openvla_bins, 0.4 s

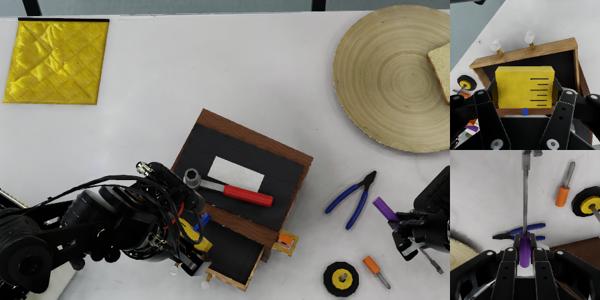R 286 118 1112, -35 3 94, -72 64 -29, 15. L -60 145 1041, 31 23 92, -72 -58 39, 65. Camera 1175, 0 -33 -94

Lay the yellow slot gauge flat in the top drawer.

149 146 158 111 151 125 0 115 139 135 129 88 117 70
